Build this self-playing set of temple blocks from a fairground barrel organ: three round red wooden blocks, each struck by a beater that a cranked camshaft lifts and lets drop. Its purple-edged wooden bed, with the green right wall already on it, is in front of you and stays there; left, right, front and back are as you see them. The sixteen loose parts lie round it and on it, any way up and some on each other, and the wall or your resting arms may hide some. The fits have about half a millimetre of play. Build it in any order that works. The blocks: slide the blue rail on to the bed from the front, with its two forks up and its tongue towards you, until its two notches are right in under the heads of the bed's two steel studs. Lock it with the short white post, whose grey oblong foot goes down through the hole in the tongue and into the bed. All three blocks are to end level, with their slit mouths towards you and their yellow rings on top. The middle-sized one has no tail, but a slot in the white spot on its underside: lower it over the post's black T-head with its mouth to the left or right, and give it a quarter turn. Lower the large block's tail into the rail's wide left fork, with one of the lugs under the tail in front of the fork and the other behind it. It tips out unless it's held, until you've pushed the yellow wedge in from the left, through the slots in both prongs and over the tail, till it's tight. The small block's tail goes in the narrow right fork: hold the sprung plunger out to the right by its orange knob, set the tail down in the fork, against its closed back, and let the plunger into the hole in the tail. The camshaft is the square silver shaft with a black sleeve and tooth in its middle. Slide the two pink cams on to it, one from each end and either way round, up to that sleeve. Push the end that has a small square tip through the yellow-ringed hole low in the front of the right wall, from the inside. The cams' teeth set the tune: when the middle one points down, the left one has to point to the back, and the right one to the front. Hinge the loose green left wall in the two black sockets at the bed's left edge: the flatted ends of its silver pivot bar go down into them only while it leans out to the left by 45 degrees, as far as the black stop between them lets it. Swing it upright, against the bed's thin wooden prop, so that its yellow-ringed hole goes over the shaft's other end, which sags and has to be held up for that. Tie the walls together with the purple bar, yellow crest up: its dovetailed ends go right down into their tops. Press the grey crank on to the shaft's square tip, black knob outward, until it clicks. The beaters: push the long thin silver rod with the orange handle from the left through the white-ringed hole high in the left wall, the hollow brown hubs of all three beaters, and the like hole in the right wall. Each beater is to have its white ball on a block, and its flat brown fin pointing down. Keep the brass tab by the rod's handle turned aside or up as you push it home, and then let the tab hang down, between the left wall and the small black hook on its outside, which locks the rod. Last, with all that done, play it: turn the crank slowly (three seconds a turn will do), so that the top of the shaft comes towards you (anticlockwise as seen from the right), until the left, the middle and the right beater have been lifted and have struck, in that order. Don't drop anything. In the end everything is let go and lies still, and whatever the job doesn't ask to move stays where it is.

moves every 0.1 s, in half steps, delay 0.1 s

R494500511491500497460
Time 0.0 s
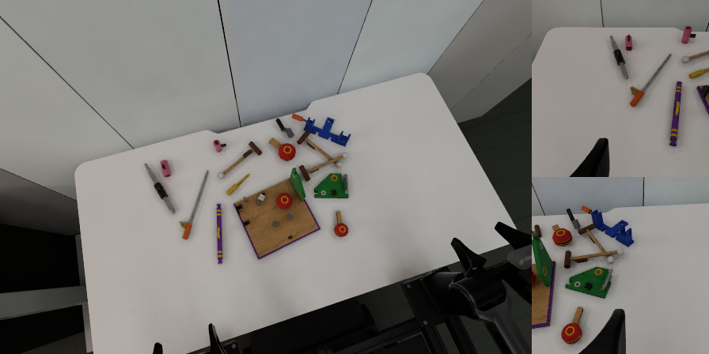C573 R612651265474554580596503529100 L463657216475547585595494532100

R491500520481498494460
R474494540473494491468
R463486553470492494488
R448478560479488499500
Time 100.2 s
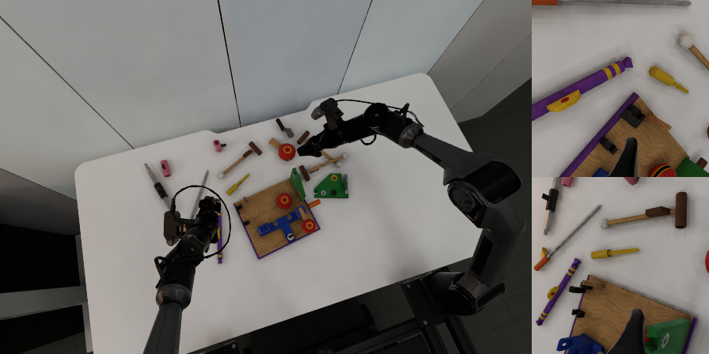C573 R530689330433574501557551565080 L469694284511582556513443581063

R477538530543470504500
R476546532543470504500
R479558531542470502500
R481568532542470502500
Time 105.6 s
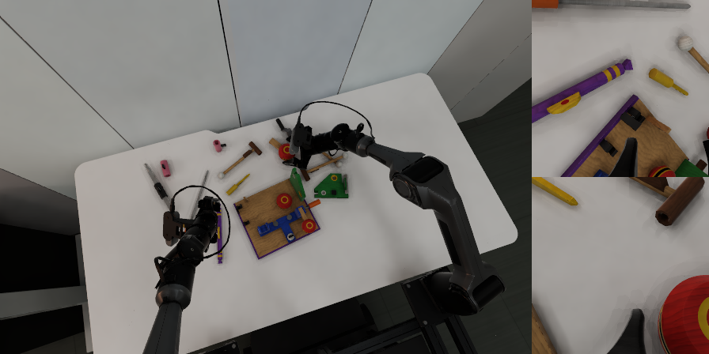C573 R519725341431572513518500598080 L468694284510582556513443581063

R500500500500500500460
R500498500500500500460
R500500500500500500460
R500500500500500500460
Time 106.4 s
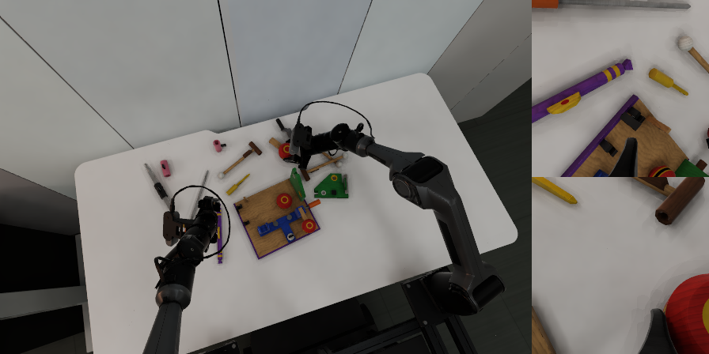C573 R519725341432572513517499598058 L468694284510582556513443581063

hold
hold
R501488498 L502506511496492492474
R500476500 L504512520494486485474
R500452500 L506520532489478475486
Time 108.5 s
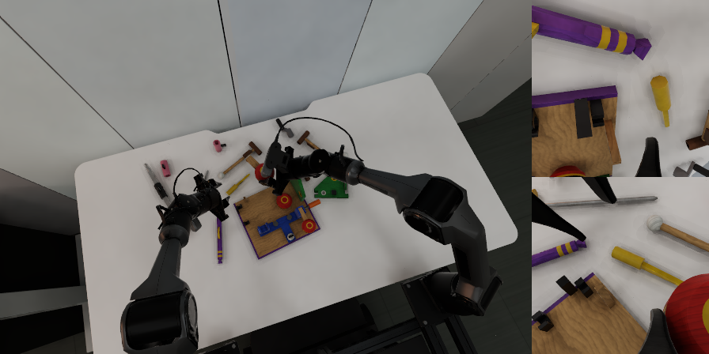C573 R500703313434573516528505596058 L471711303527586542445478580039

R477484425501518504490 L513534517483476475500
R484484423501520503490 L513534517483476475500
R487484421501520503490 L513534517481476475500
R493484451501514503490 L511524512487484481500
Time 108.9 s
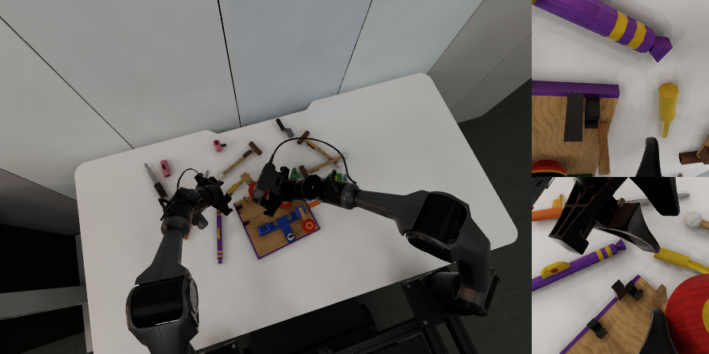C573 R496703299435573520535506593058 L472716306531587539433491574039

R500484451501514503490 L509514505491490489500
R507486443502516501490 L508506501496496492500
R512488432504520499490 L508502501498498495500
R507486449504514501490 L506502500
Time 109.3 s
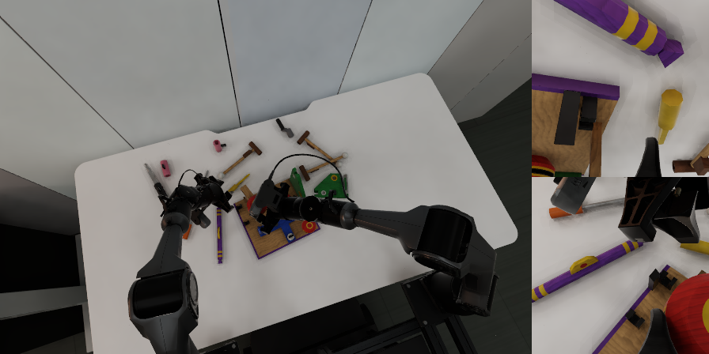C573 R495702288437574524541506591058 L472718307533586538429497570039

R513486449504514501490 L506504500
R523488444506516502490 L506504500
R532488437506520502490 L504502499
R535492429508518501490
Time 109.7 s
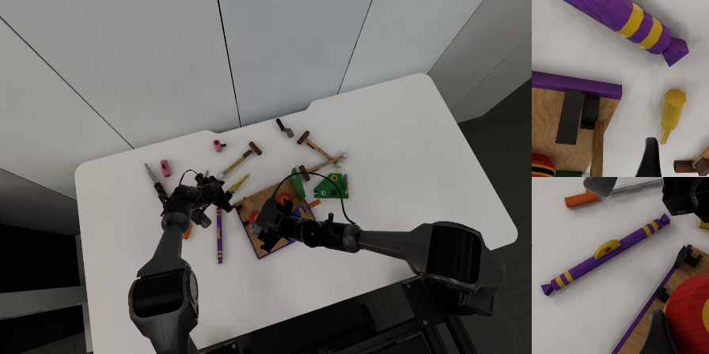C573 R497703278440575529548505588058 L473718307534586537429498570039

R535492440510514501490
R536492455510514501490
R532490469508516503490
R522488484508512503490
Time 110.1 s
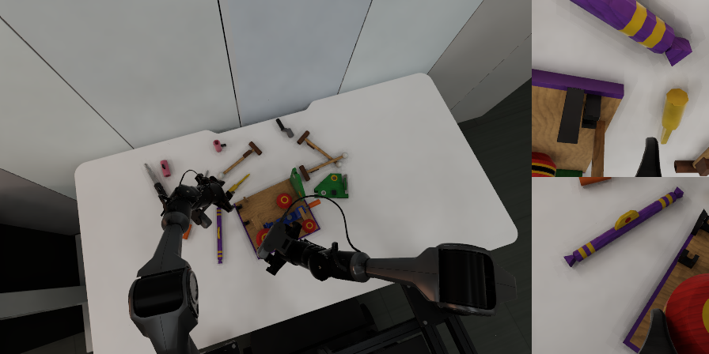C573 R502703266442574534552501585058 L473718307535586537429499570039

R516496497506510502490
R512504502506506502490
R509508503505506504490
R510514501506504502490
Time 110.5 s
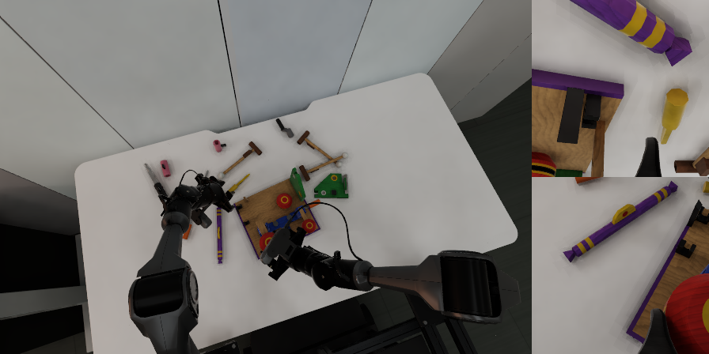C573 R504703264443573537556501583058 L473718307535586537429499570039

R510518501
R510518501
R510518501
R509514503
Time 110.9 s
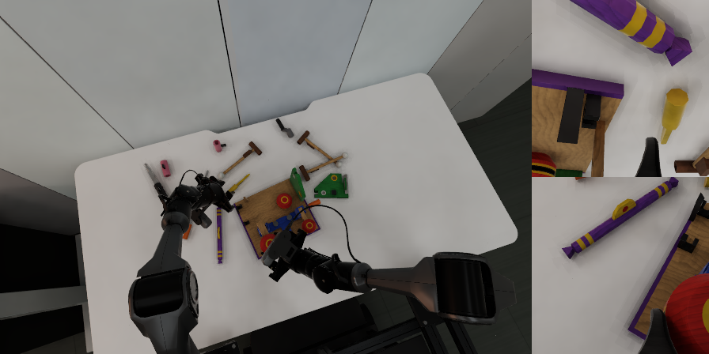C573 R505706263443573538557501582058 L473718307535586537429499570039

R509508505506502500490
R508504507506502500490
R506500506
R506500506
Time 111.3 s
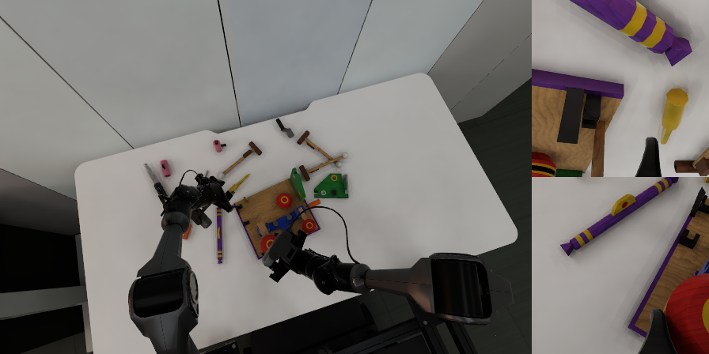C573 R505707263443573538557501582058 L473718307535586537429499570039

R506500506
R507502504
R503500503
hold
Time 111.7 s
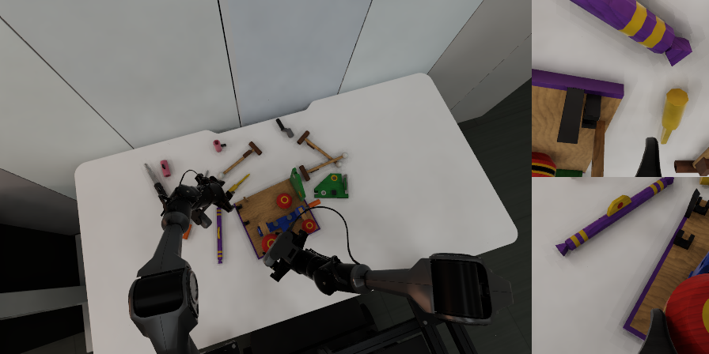C573 R506707264444572540557499582058 L473718307535586537429499570039

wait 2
R500502500
R500504500500498500490
R500508500
R500510500
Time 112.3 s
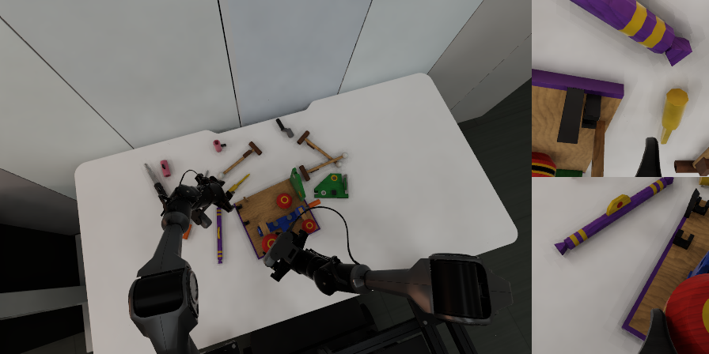C573 R506708264443572540557499582058 L473718307535586537429499570038

R500512500
R501512503
R501512503
R501512503
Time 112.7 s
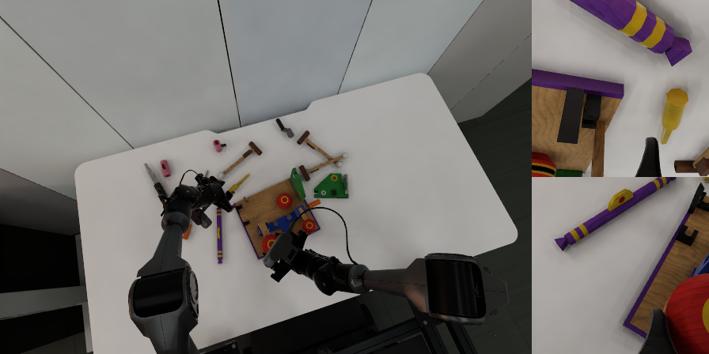C573 R506709263443572540556499583058 L473718307535586537429499570038

R501516503
R501518503
R502514501
R503518499
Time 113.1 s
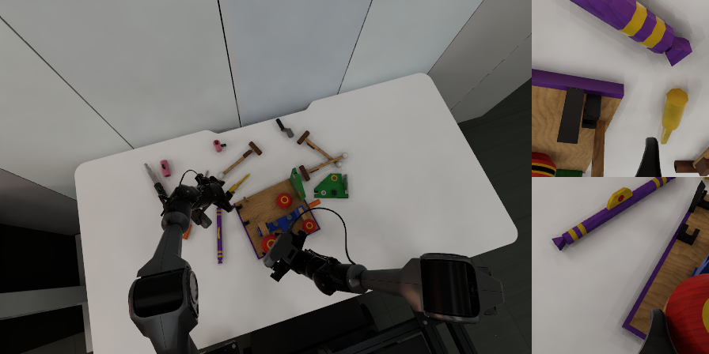C573 R505711264442571540557499582058 L473718307535586537429499570038

R503524497
R503526497
R500500500500500500490
hold
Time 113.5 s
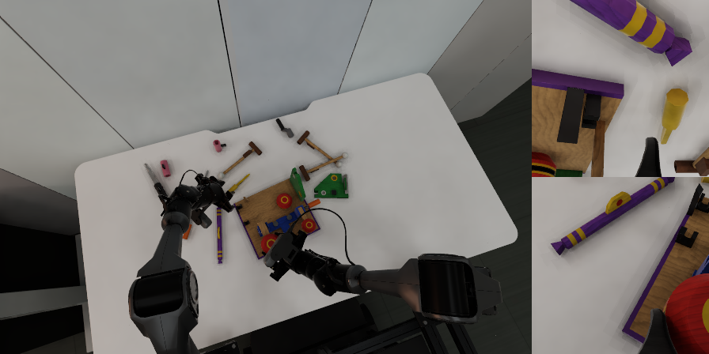C573 R505711264442570541558500582058 L473718307535586537429499570038

hold
hold
R505500498498500495490
R508498496494500492490
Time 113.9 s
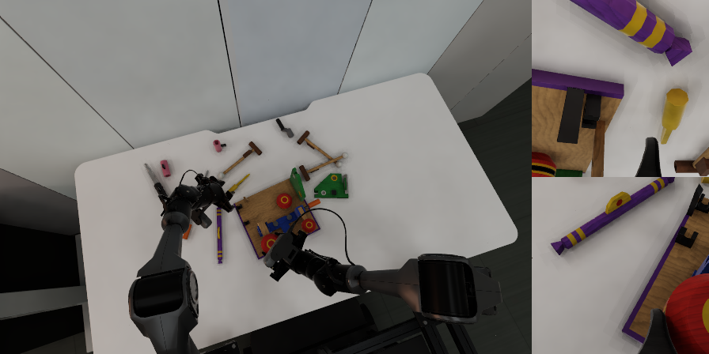C573 R505711264442570542557499582058 L473718307535586537429499570038

R508498496494500492490
R503494497493500496490
R499492497
R498492499493502502490
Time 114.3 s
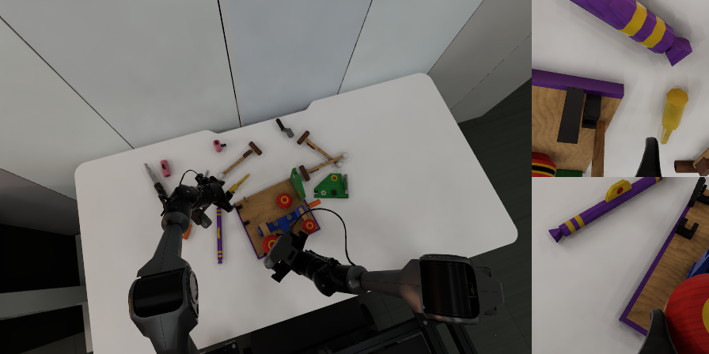C573 R506712263444572541556496583058 L473718307535586537429499570038

R498494499
R498494499495502502490
R498494499
R498496499
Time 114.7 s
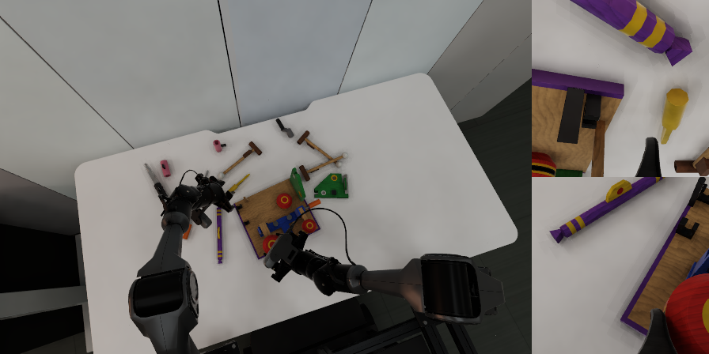C573 R506711263444573540556497583058 L473718307535586537429499570038

R498496499
R499496497
hold
hold
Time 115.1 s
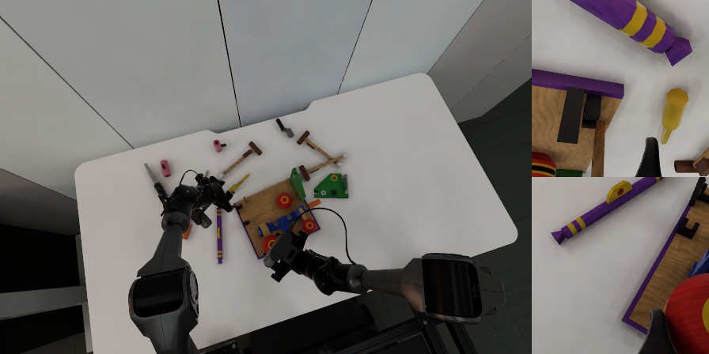C573 R506711263444573539557499582058 L473718307535586537429499570038

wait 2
R502504501501500498490
R502508501
R502512501
R502514501
R502518501
R502522501
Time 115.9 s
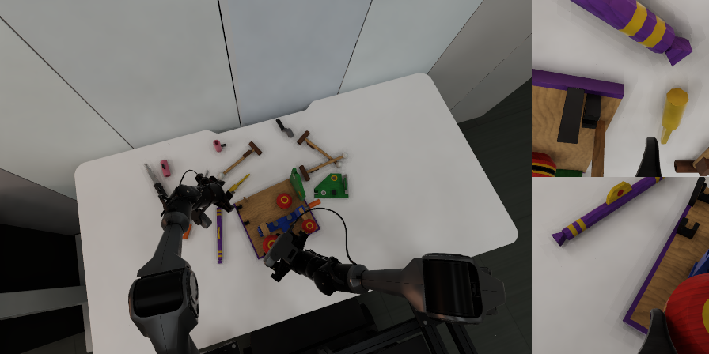C573 R506711263444573539557500582058 L473718307535586537429499570038

R501524503
R501526503
R501526503
R499528502
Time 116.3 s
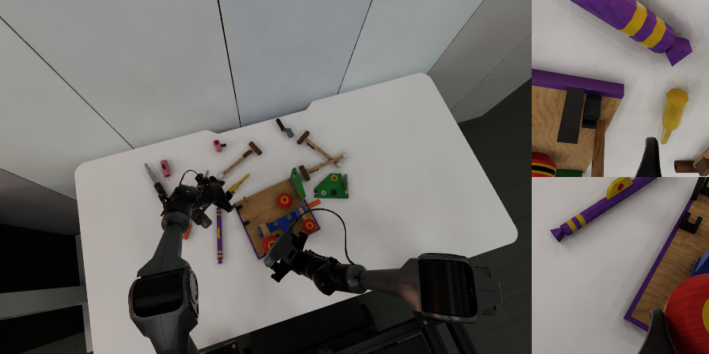C573 R506713263444573539557500582058 L473718307535586537429499570038

R499522502
R499524502
R499524502
R499526502
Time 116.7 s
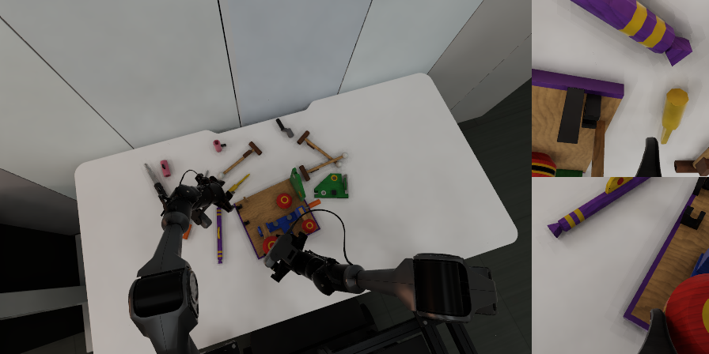C573 R506715263444573539557500582058 L473718307535586537429499570038

R500524500
R503522499
R503518499
R503518499
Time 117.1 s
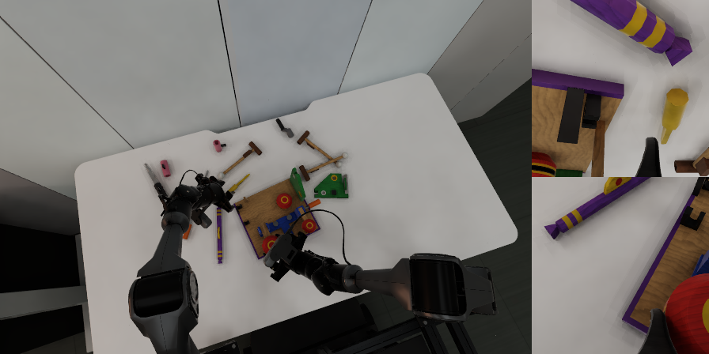C573 R506716263444572540558500582058 L473718307535586537429499570038

R503518497
R503516497
R503510497
R503508499
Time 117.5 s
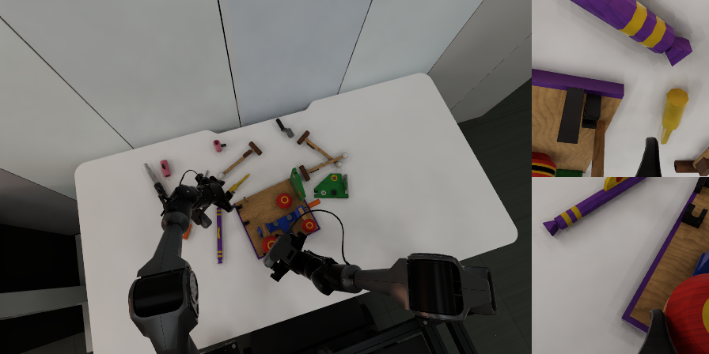C573 R506717263444573540557499582058 L473718307535586537429499570038

R503508499
R503508499
R503508497
R500500500500500500490
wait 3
L503506503
L505510504
L506512506
L508516509
L505516510
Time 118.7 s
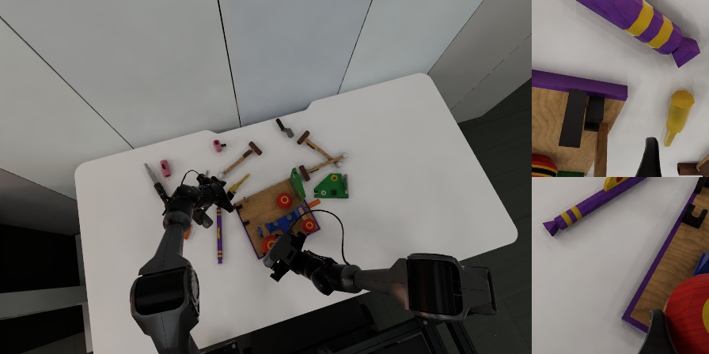C573 R506717263444572540557499582058 L474720307535586536429499570038

L505514510
L505514510
L502516511
L502516511
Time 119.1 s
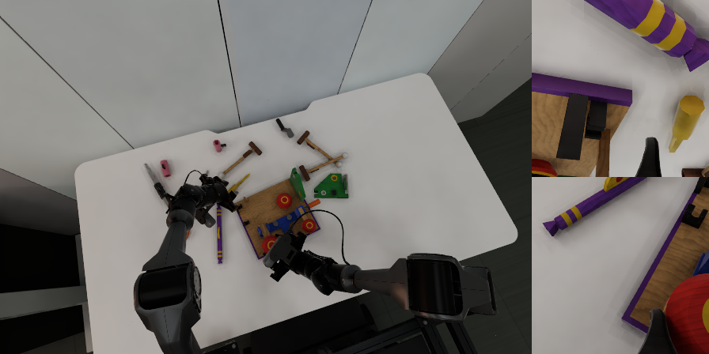C573 R506717263444572540557499582058 L476722308536586536429500570038

L502516511
L502516511
L502514511
L503516510
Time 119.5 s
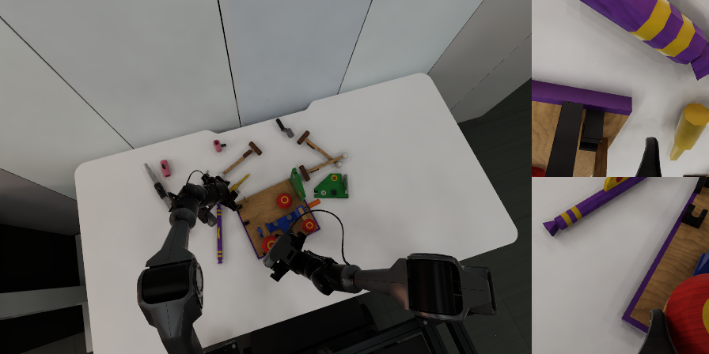C573 R506717263444572540557499582058 L476724309536586536429501570038

L503516510
L502516511
L501510509
L498506506
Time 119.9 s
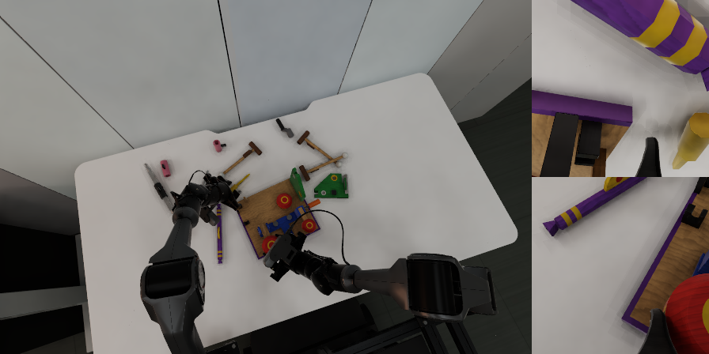C573 R506717263444572540557499582058 L477727310536586536429501570038

L496502505
L496502505
L496502505
L496502505
L497502503
hold
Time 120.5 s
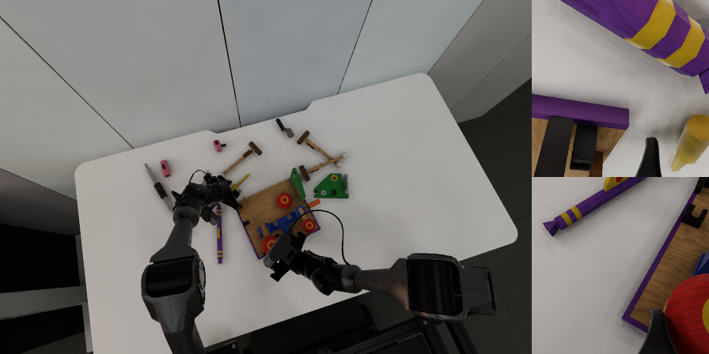C573 R506717263444572540557499582058 L477727311535586536429500570038

hold
L500500500500500500462
L500500500498498499462
L500500500498498499477
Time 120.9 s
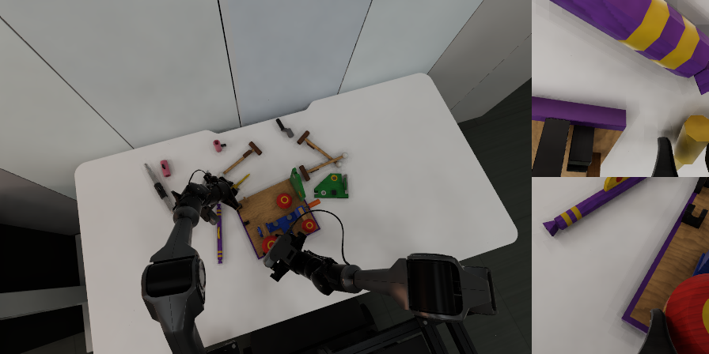C573 R506717263444572540557499582058 L477727311535586536429499570019

L500500500498500499487
L501500498500500500487
L501500498500500500487
hold
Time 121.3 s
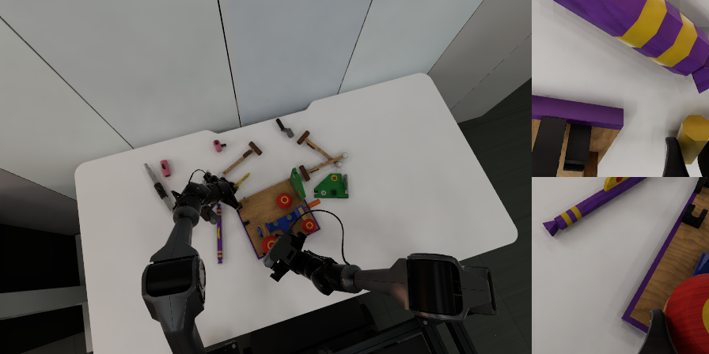C573 R506717263444572540557499582058 L477727311535586537428500570014

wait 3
L500490500
L502478501
L499456497
L499436496504502501490
L496416473508510503490
L493406451511518506490
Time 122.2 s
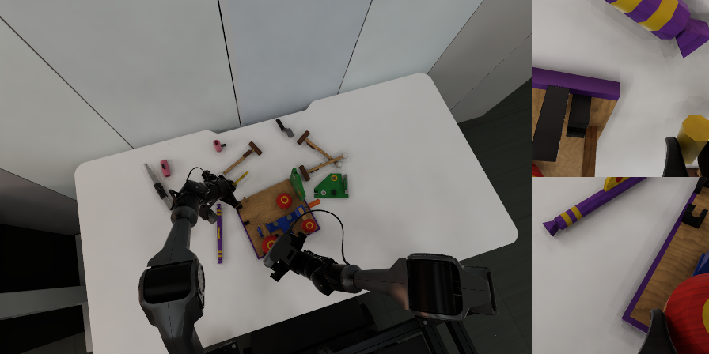C573 R506717263444572540557499582058 L477721311534586538428498570014

L492420432510522508490
L490436425510524508490
L492454432508520507490
L499476428503518503490
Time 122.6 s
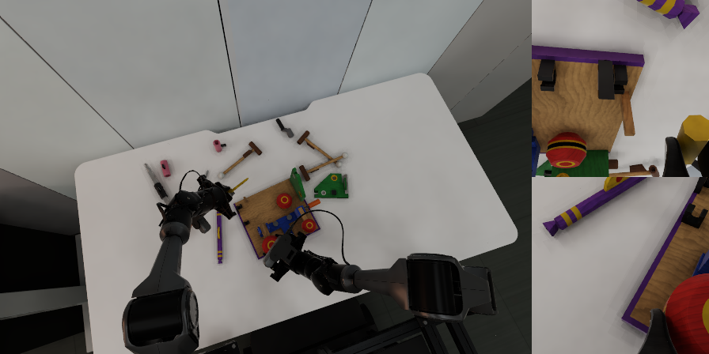C573 R506717263444572540557499582058 L476708301535585539437491577014

L503492423500518500490
L506502420496518499490
L511512419494516498490
L512518422492514497490
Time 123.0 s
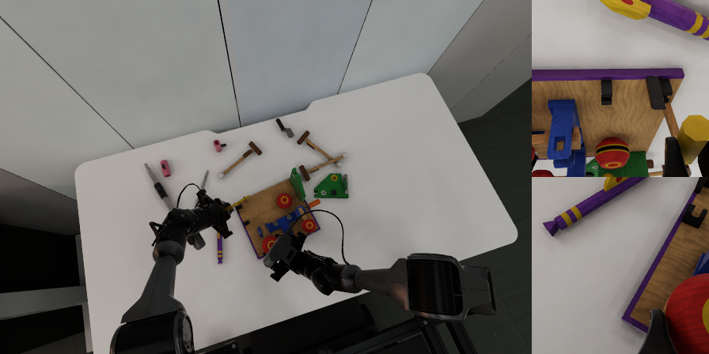C573 R506717263444572540557499582058 L476707288538586534445491583014

L512520426492514497490
L509512450495510496490
L508508458495508496490
L508506463495506496490
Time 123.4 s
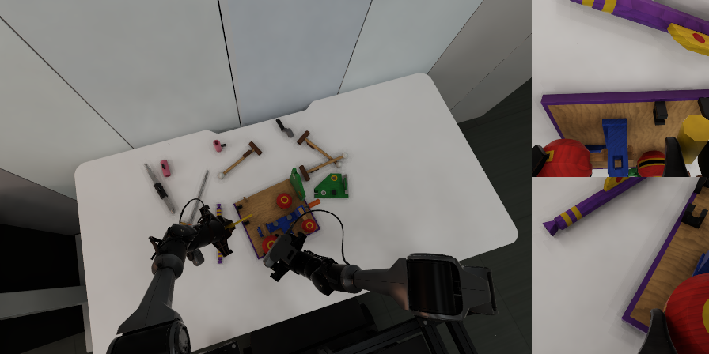C573 R506717263444572540557499582058 L478711276540587527451495587014

L508506463495506496490
L507506467495504496490
L507504473498504495490
L505502479
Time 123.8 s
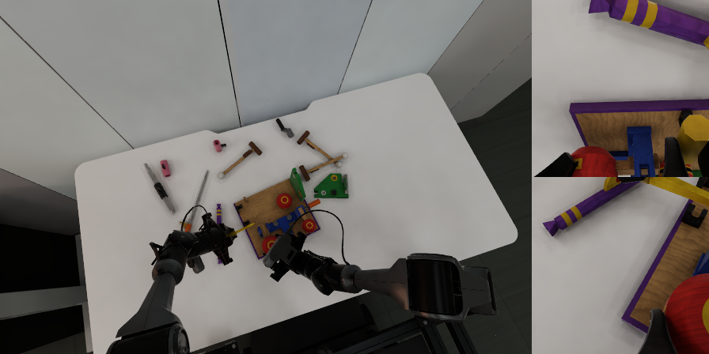C573 R506717263444572540557499582058 L479713271542588523454498589014

L505500480499502496490
L506498483499502497490
L506500483497502497490
L503500484
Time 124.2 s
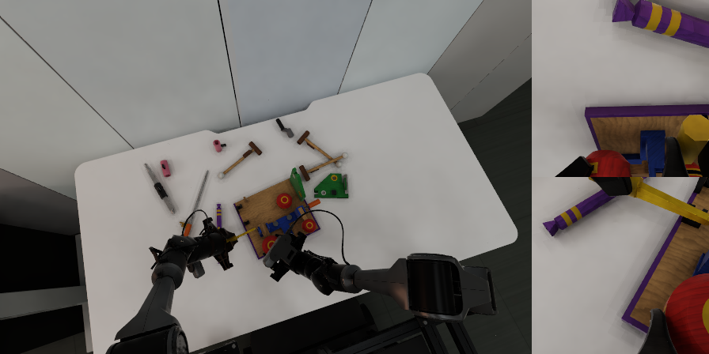C573 R506717263444572540557499582058 L480714268543588522455500589014

L502498488
L503498492
L501496496
L501496498
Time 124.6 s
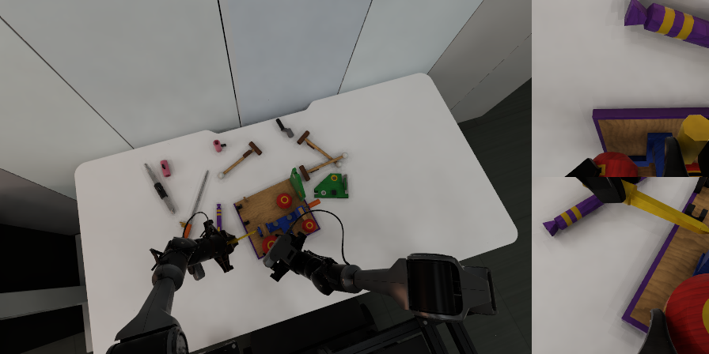C573 R506717263444572540557499582058 L480714266543588521455501589014

L501496498
L503496499
L503496499
L503496499
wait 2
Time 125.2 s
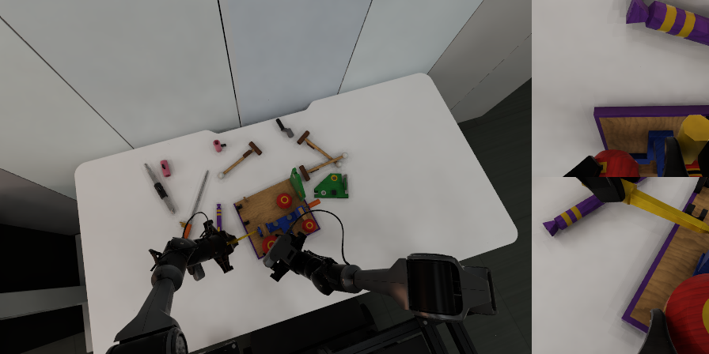C573 R506717263444572540557499582058 L480714266544587521455501590014

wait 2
L506500502
L510498501499500497490
L508498503
L508498503
L506500502
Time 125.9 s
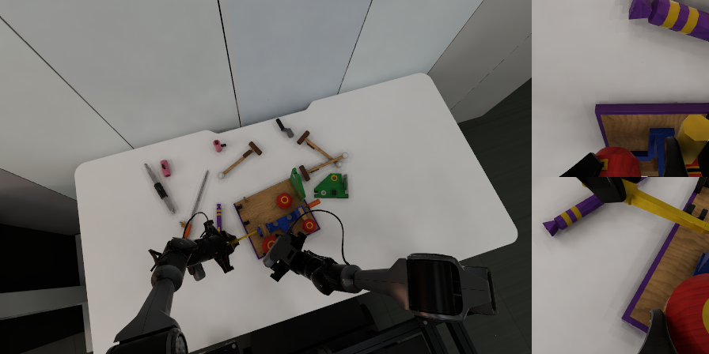C573 R506717263444572540557499582058 L481713266545587521455502589014

L503500503
L503500503
L503500503
L503500503
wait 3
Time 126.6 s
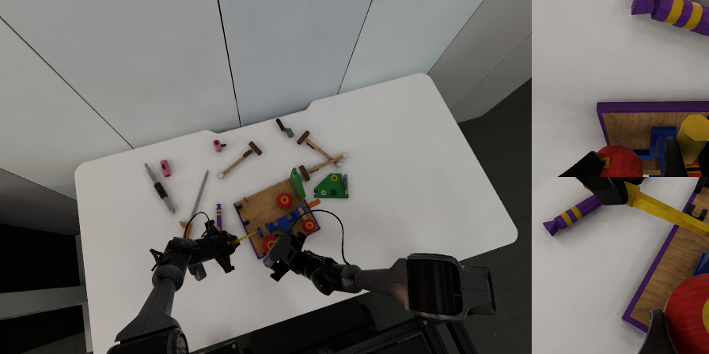C573 R506717263444572540557499582058 L481713266545587520456502590014

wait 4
L502502501
L506500502
L508500503
L509502503
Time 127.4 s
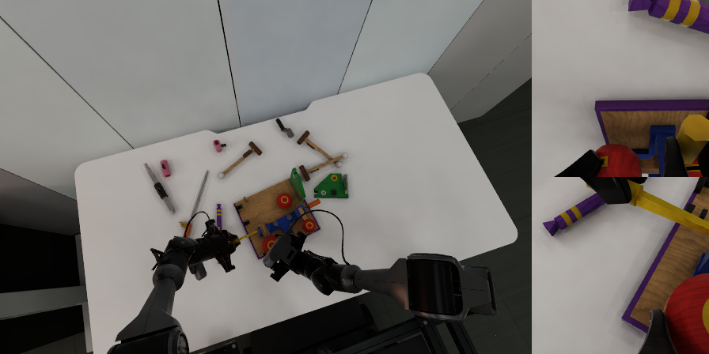C573 R506717263444572540557499582058 L482713266545587521456502590014

L509502505
L509502505
L508500507
L508502507
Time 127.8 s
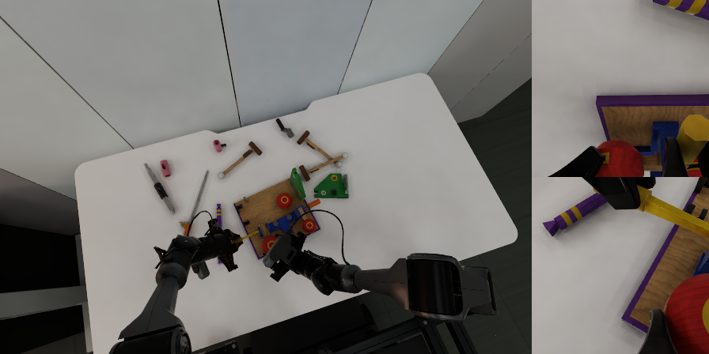C573 R506717263444572540557499582058 L484713267545587520456502590014

L512502508
L514502509
L508502507
L508502507
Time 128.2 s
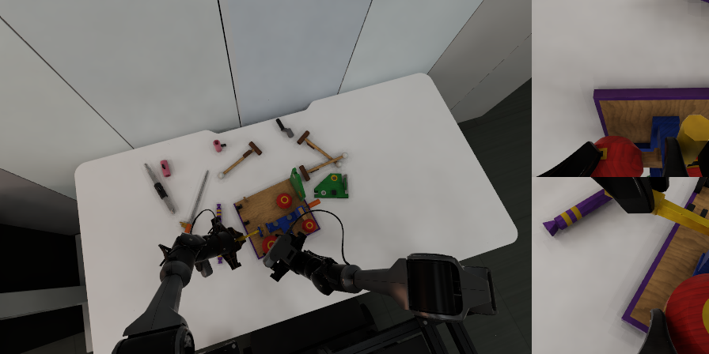C573 R506717263444572540557499582058 L486713268545587520456502590014

L510504508
L512502508
L514502509
L508502507
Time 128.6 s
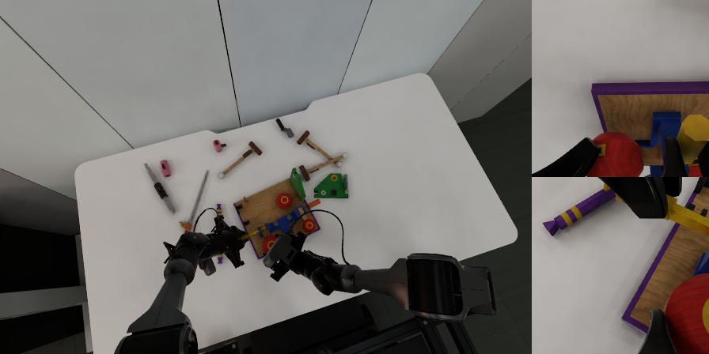C573 R506717263444572540557499582058 L488713269545587520456502590014

L508502507
L510502508
L514502509502500501490
L513502511
